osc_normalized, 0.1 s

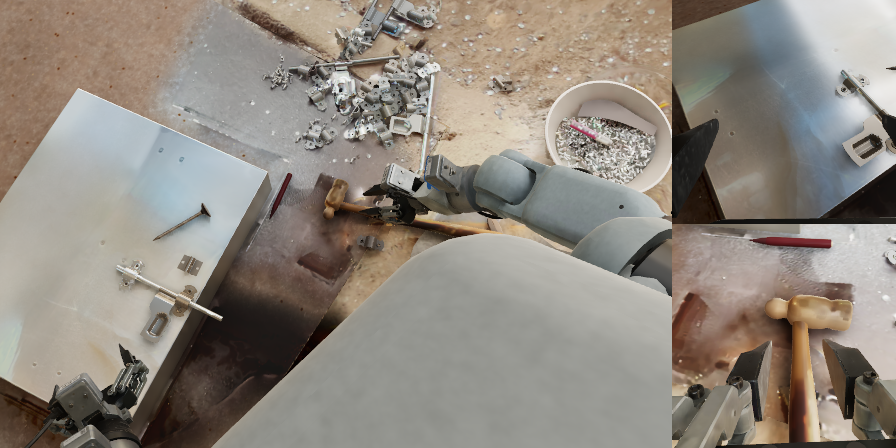R 357 -310 66, 59 39 -71, 56 -83 0, 35. L 412 203 231, 80 -12 -59, -14 -99 1, 101. Camera 88 17 1200, 23 -22 -95, -68 -73 0

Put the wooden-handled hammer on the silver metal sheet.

[-0.007, -0.007, -0.014, 0.002, 0.002, -0.007, 0.30, 0.000, 0.000, 0.000, 0.000, 0.000, 0.000, -1.00]
